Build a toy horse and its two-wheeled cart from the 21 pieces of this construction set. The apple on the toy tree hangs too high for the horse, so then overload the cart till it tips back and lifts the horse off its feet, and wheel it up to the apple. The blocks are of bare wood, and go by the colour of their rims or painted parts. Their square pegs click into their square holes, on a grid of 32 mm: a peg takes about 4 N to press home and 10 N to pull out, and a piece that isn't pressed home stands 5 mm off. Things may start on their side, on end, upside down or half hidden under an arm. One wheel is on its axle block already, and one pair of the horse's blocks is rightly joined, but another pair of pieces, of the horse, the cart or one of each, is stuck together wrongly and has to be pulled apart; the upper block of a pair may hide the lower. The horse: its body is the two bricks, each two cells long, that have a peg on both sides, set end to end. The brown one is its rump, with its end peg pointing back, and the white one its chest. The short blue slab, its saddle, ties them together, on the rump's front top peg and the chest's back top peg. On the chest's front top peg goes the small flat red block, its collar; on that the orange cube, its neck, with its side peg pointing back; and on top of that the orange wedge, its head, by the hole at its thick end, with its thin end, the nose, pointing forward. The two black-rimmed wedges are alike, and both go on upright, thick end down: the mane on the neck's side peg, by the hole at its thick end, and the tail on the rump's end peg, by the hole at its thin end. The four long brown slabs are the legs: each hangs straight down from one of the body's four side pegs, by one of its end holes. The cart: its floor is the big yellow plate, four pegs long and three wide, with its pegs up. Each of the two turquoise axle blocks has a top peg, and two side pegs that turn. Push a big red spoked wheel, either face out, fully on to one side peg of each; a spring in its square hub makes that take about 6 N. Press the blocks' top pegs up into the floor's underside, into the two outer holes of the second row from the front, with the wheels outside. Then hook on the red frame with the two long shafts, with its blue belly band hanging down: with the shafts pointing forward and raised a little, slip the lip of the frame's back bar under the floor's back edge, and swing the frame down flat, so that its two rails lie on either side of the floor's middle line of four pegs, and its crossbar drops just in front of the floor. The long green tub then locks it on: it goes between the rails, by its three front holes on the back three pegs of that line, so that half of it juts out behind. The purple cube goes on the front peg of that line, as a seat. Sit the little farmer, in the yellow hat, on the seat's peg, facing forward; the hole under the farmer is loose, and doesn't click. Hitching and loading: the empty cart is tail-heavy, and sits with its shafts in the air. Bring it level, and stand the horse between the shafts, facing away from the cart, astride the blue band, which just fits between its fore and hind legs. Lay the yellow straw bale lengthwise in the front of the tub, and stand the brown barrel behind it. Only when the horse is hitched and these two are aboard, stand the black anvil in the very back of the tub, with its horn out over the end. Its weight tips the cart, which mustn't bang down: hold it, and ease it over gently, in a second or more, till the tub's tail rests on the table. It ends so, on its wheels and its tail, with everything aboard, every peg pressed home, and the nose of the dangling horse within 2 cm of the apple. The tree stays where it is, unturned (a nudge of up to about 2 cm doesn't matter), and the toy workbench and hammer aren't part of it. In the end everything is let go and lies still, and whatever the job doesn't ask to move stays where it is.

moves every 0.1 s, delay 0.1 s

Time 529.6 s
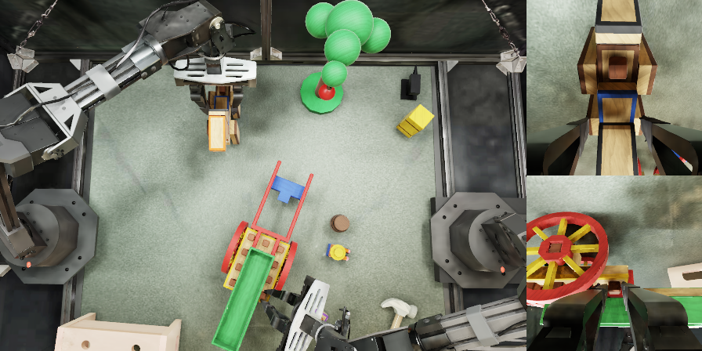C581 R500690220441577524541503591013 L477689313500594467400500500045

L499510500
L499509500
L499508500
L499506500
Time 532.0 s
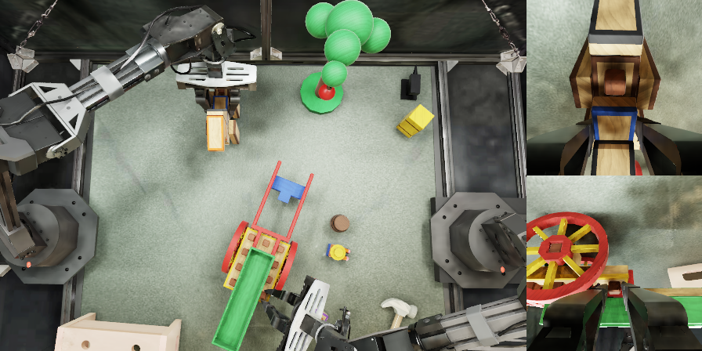C581 R500690220442577524541502591013 L476692313499594466400499500031

L501465499501502498490
L503451497501503496490
L503434488503513490490
L504423480504522484490
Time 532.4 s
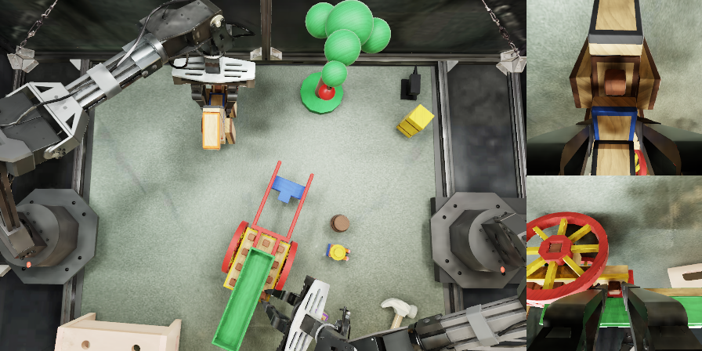C581 R500690220442577524541502591013 L475682312498594465400500506031

L504427471505531479490
L506435464505537478490
L506447461506539479490
L505458461506540481490
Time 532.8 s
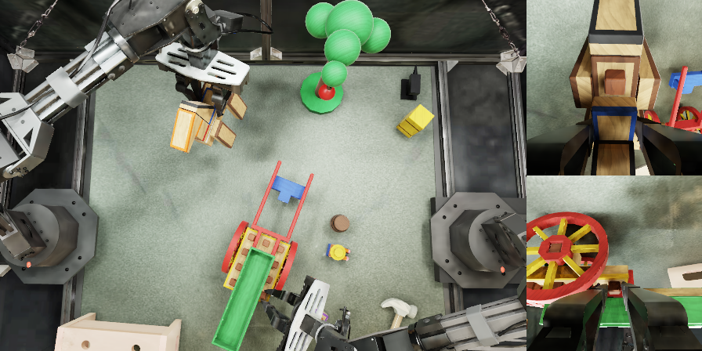C581 R500690220441577524541502591013 L475662303506595469414521546031

L504466464506540482490
L504471466506540482490
L505476468507540483490
L506478469508540484490
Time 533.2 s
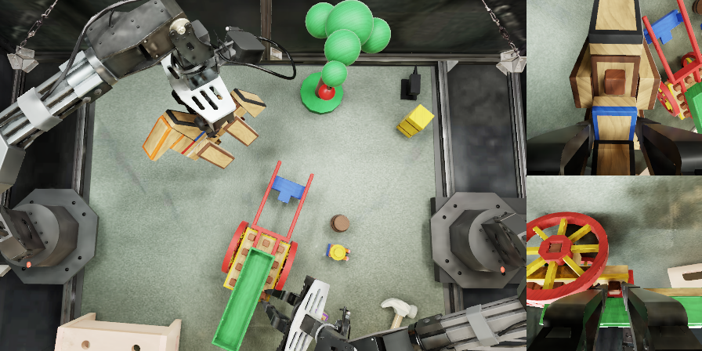C581 R500690220441577524541502591013 L475654293510595472452529583031

L507482471509541485490
L508485472509541486490
L509488476510541488490
L511490477510541488490
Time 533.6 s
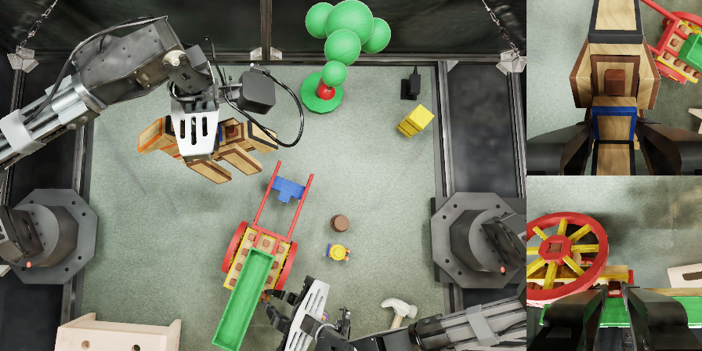C581 R500690220441577524541502591013 L477650286511597477503523597031

L512492479511541489490
L513493480511541490490
L515496481512541492490
L517497481512541493490
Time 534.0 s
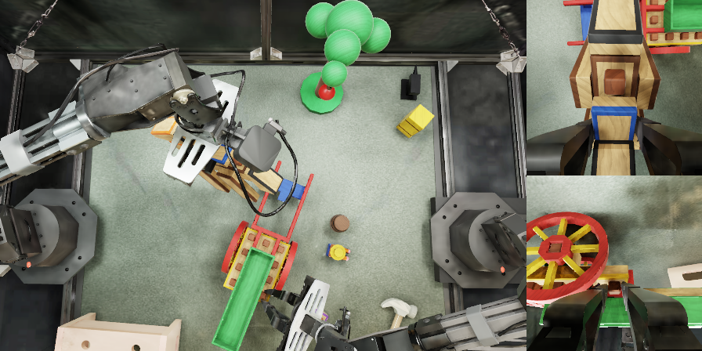C581 R500690220441577524541502591013 L481650281511598484553508584031

L521499483513541494490
L524500484514541495490
L529503486515541497490
L532504487516540498490
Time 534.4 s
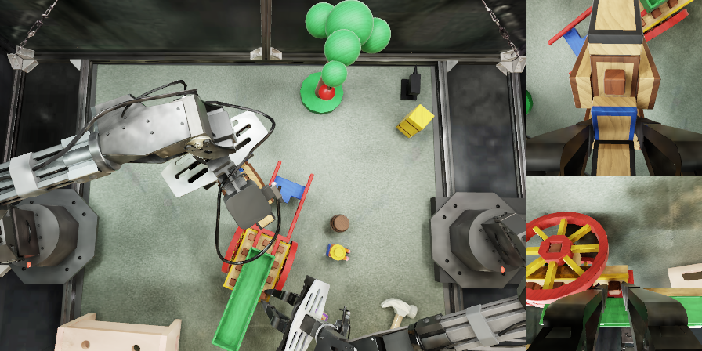C581 R500690220441577524541502591013 L487651277510599496588493547031

L535507488517540500490
L537508489518539501490
L541510490519538503490
L545511491520538503490
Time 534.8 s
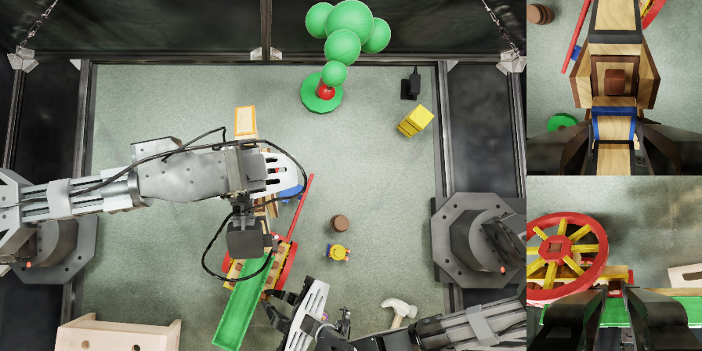C581 R500690220441577524541502591013 L498656276509599513600491498031

L543514498519532504490
L539513508517525503490
L525517507510514501490
L513520503505506499490
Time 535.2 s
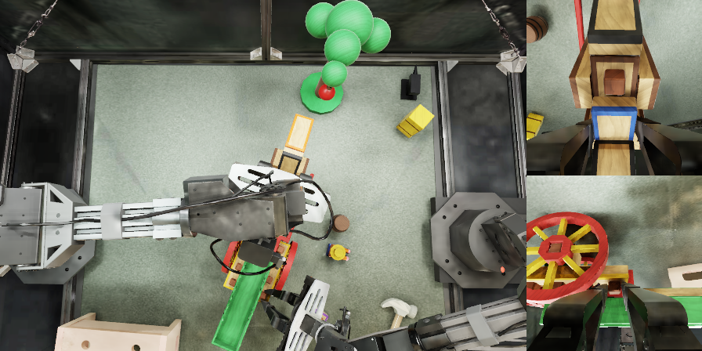C581 R500690220441577524541502591013 L510662277510595529594501465031

L506513497502502498490
L502506495
L501501496
L501499495
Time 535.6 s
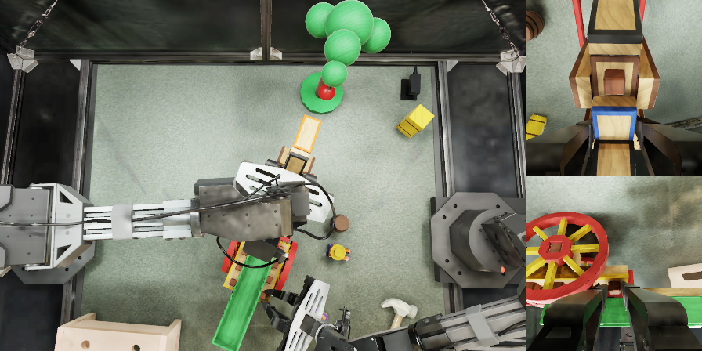C581 R500690220441577524541502591013 L511666278511594531593500464031

L501497495
L501498495
L501498495
L501497496
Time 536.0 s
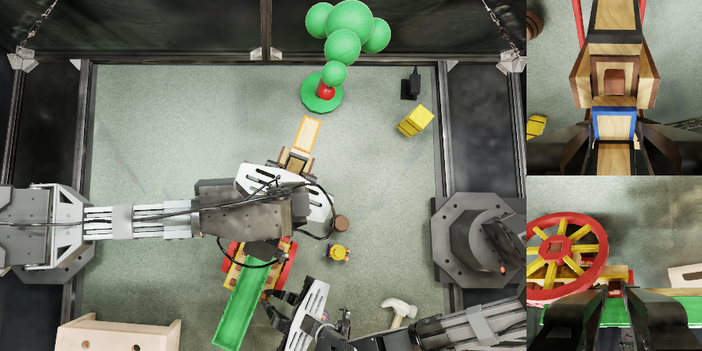C581 R500690220441577524541502591013 L511666278511594531593500464031

L501497497
L500497499
L500497501
L500497500
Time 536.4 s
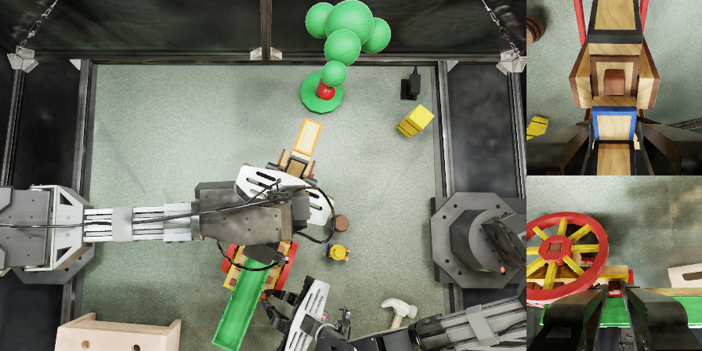C581 R500690220441577524541502591013 L512666277512594531593500464031

L500497500
L500497500
hold
L500498500
L500498500
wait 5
L502498503
L504497505500502499490
L505497506
L504499505
L503502505
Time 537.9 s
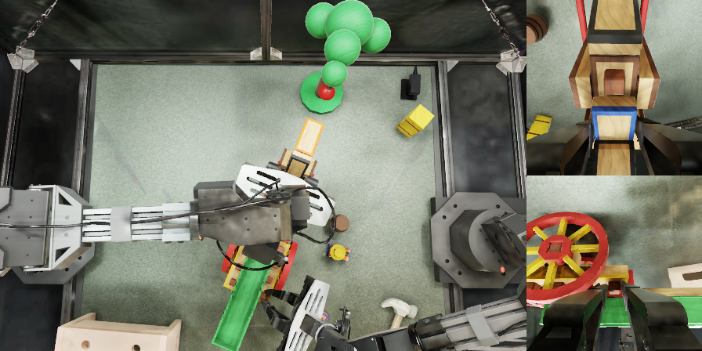C581 R500690220441577524541502591013 L512665277513594531593499462031

L502504505
L501506505
L500507505
L499506505
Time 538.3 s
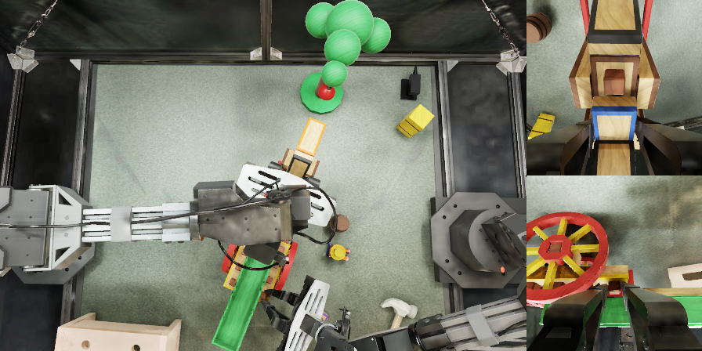C581 R500690220441577524541502591013 L513665277515594531592498462031

L499505505
L499505505
L498506505
L499505504
L500505503
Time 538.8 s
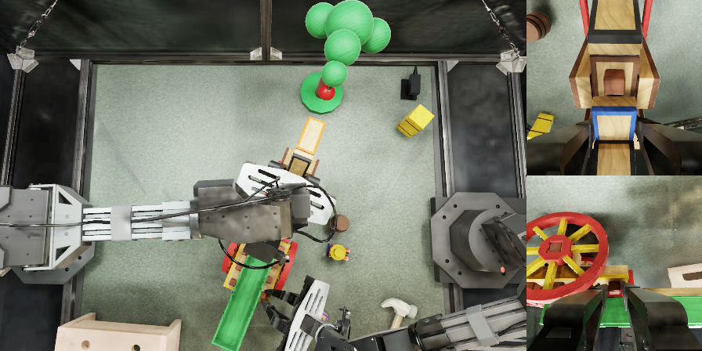C581 R500690220441577524541502591013 L513666278514594530593498462031

L500503501
L500504500
L500504499
L500504500
L500502499
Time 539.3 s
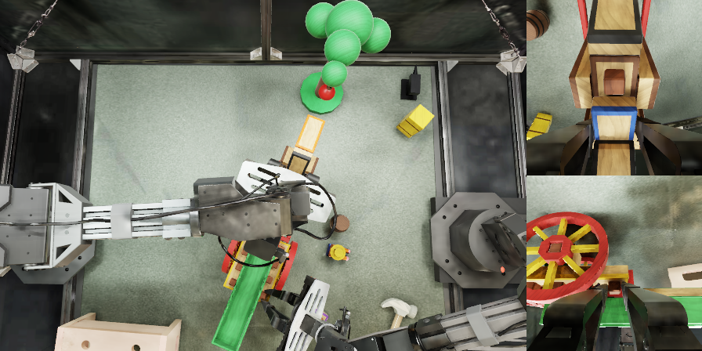C581 R500690220441577524541502591013 L513666278514594530593498462031

L500502499
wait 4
L500497500
L499493500
L499494500
L501496501
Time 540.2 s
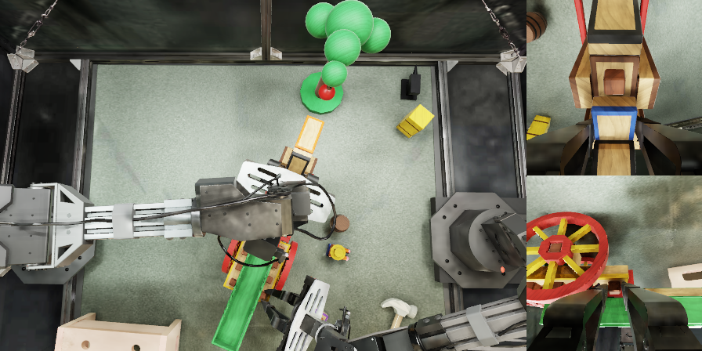C581 R500690220441577524541502591013 L512666278513594530593500462031

L502497500
L502499501
L501500501
hold
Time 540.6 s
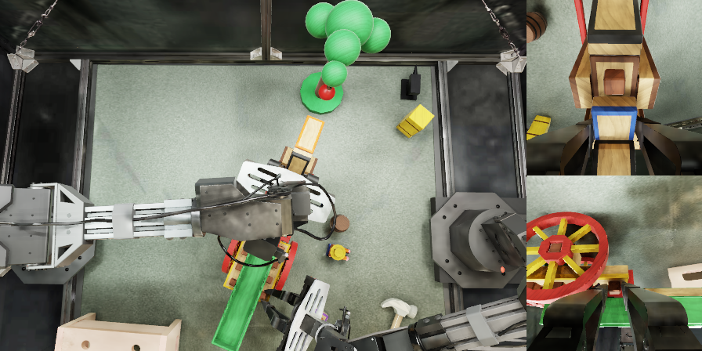C581 R500690220441577524541502591013 L513667278513594530592499462031

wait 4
L500498501
hold
L499498501
L499498501
L500498501
L500498500
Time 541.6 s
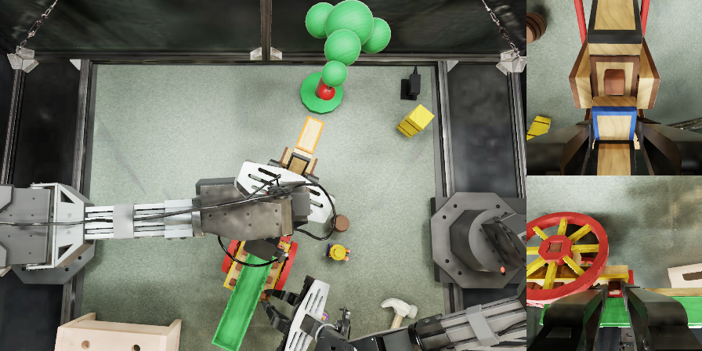C581 R500690220441577524541502591013 L513667278513594530592499462031

L500498501
L500498501
L499498501
L500498501
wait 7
L500503499
L501505500
L500506499
L500507500
L500507500
L500506500
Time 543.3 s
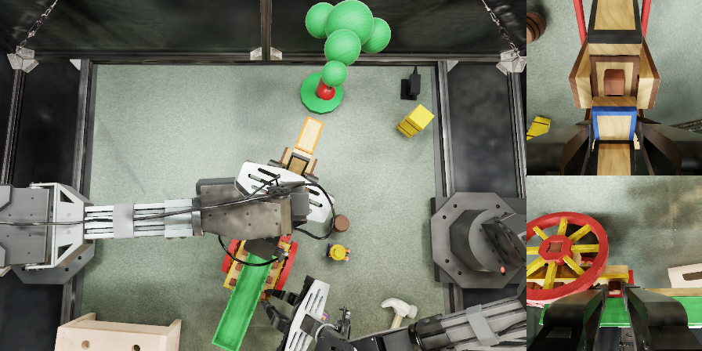C581 R500690220441577524541502591013 L513669278514594530592499462031

L500508500
L500508500
L499508500
L499508500
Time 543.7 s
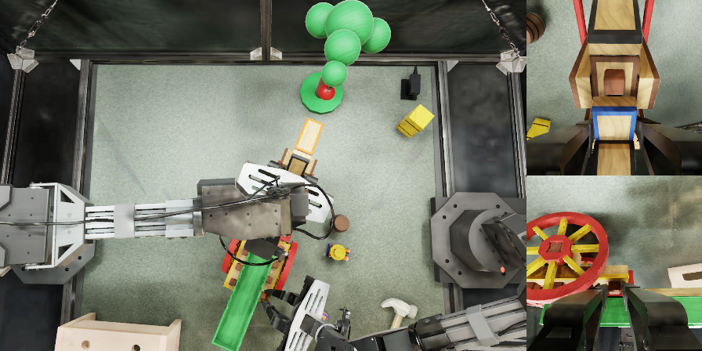C581 R500690220441577524541502591013 L513671278514594530592499462031

L499509501
L500507500
L500507500
L500509500
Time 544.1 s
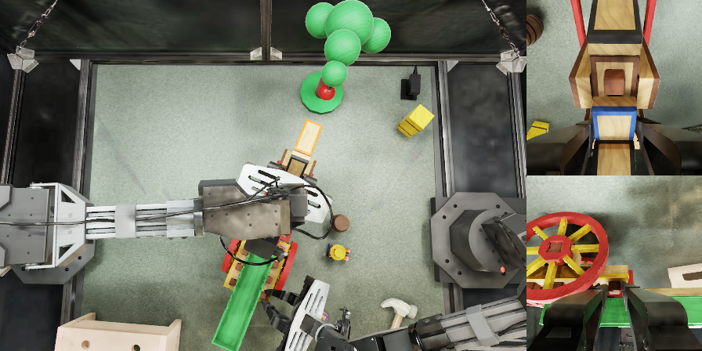C581 R500690220441577524541502591013 L513673278514594530592499462031

L500508500
L499506500
L500504500
L500503500
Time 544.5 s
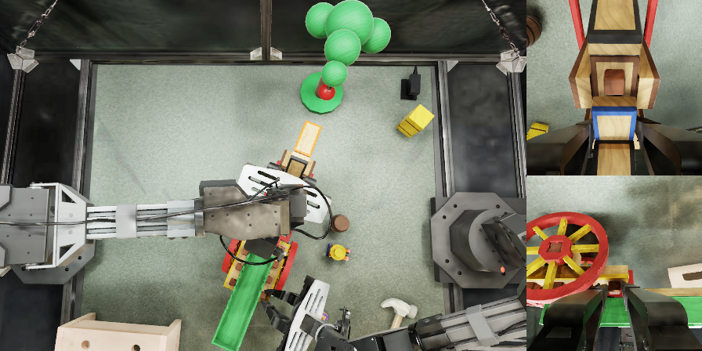C581 R500690220441577524541502591013 L513674278514594530592498462031

L500504500
L500504500
L500504500
L500502500
L500502500
L500502500
L500502500
L500503500
L500502500
L500502500
L500503500
L500503500
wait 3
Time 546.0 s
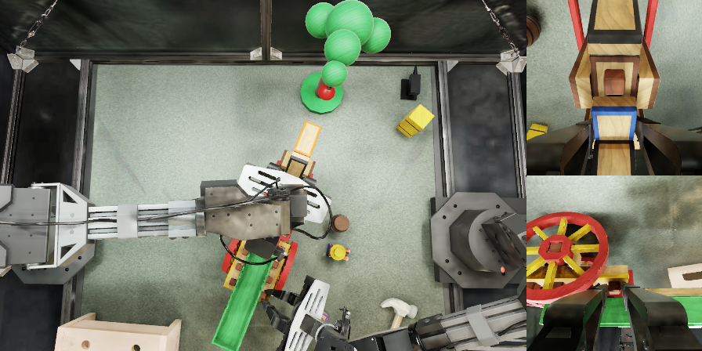C581 R500690220441577524541502591013 L513675278514594530592499462031

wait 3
L501501503498500501490
L502502505495500503490
L502501504495500502490
L503500506494500502490
L503500507493501502490
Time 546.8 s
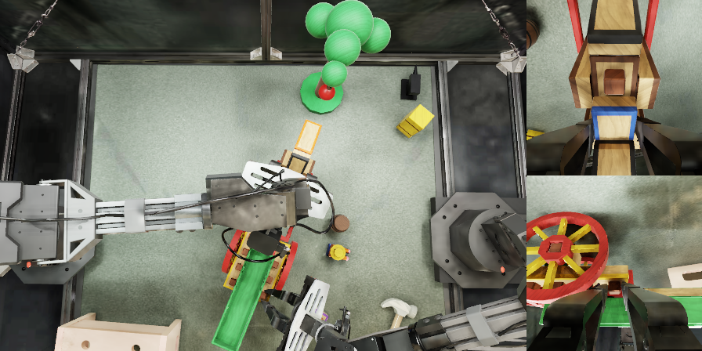C581 R500690220441577524541502591013 L513676279510596525593500462031

L504501507492500502490
L503500507494500501490
L503499506494500501490
L503500506493500502490
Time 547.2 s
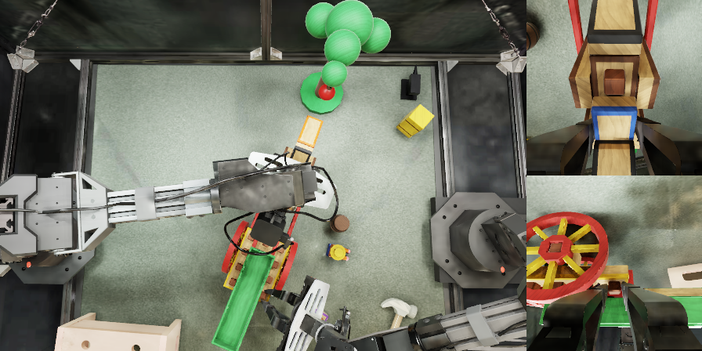C581 R500690220441577524541502591013 L514678281507598518593500462031

L503501507492500503490
L503499506493500502490
L503499506493501501490
L503500506493501501490
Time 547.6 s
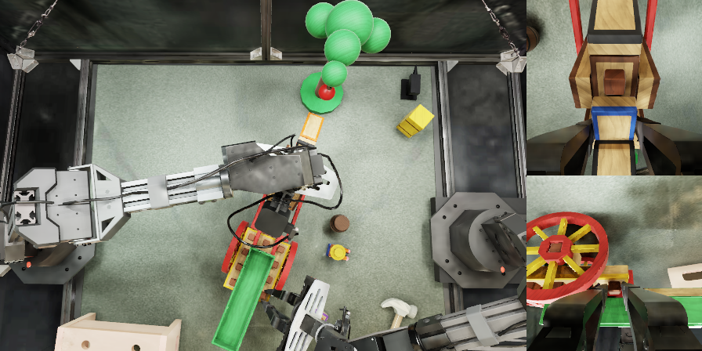C581 R500690220441577524541502591013 L514679283504599509593500462031

L503499505494500501490
L501497501497500500490
L499496497
L498497495
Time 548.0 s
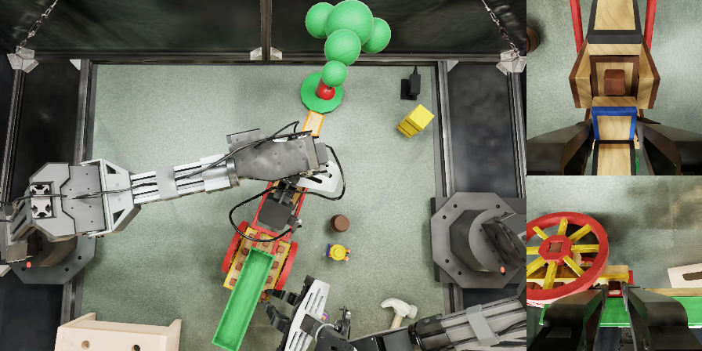C581 R500690221442577524541502591013 L515680283502600505593500463031

L498496492
L498493494
L499491495
L499489496
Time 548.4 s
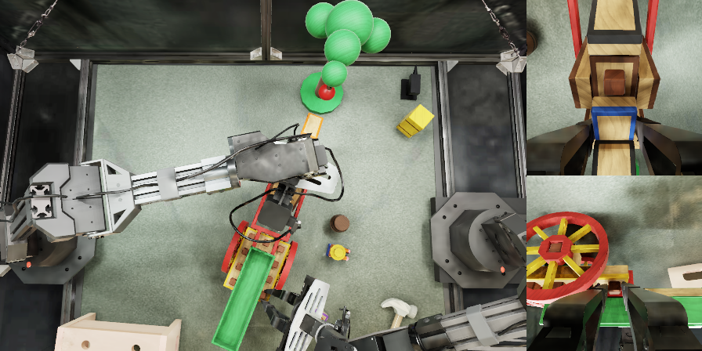C581 R500690221441577524541502591013 L514682283501600505593501463031

L499489496
L499491496
L499493496
L499494495503501497490
L499495494506501496490
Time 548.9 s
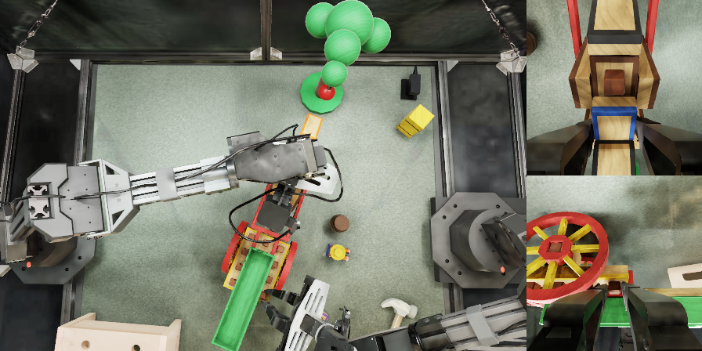C581 R500690221441577524541502591013 L514682283502600505593500463031

L498496491509501496490
L498495492511501495490
L499494493509501496490
L499495494509501495490
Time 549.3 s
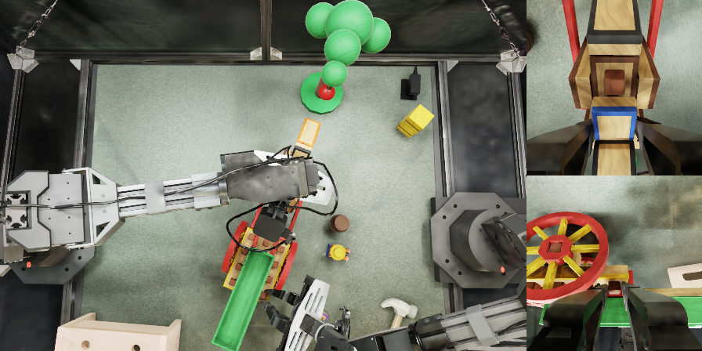C581 R500690221441577524541502591013 L513683280506598516593501463031

L498496494509501495490
L499496494509501495490
L499497495508501496490
L499499495507501496490
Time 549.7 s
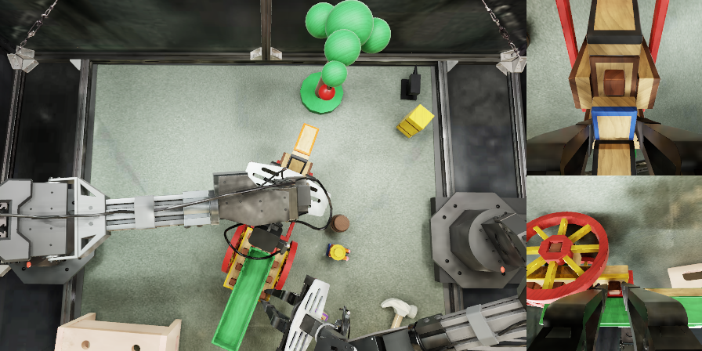C581 R500690221441577524541502591013 L512684279510596526593500463031

L499499496506501497490
L500499496504501498490
L500501498
L500501499
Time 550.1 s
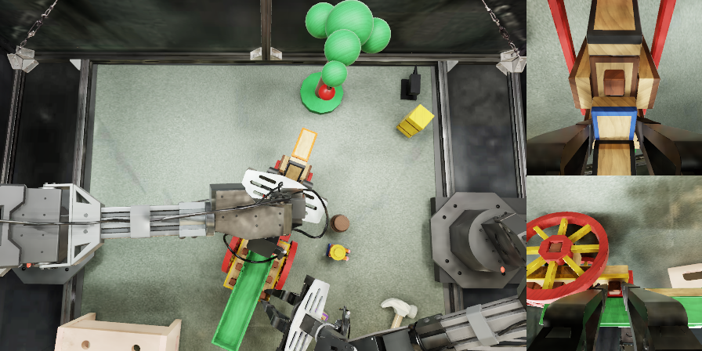C581 R500690221441577524541502591013 L512686278512595530593500463031

L501502499
L501503499
L501503499
L501505498
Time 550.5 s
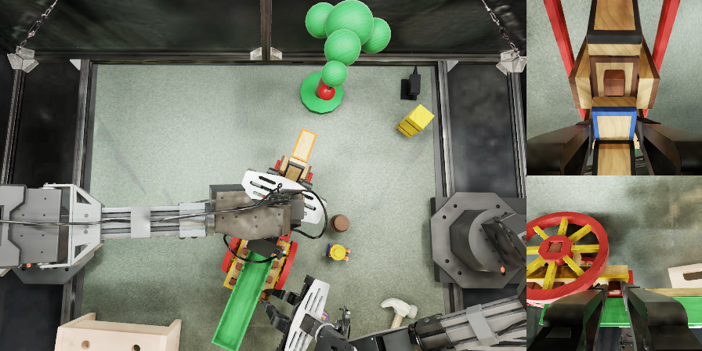C581 R500690221442577524541502591013 L512687278512594531593500463031

L500507498
L501507498
L500508499
L500509499
